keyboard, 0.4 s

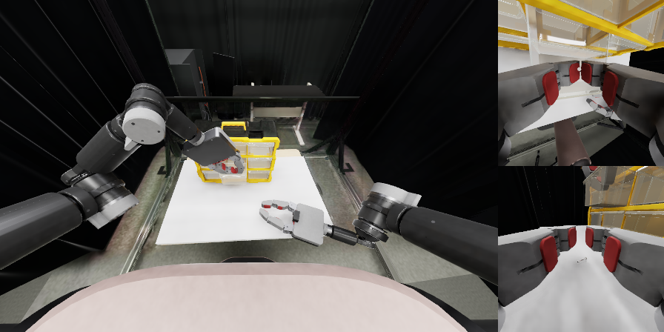R 60 613 280, -93 4 36, 36 1 93, 24. L -45 499 401, 40 89 23, 91 -41 1, 10. Base. Camera 669, 0 75 66, 100 0 0

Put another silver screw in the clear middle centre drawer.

R> x1 L> a4 f4 w1 i1 j3
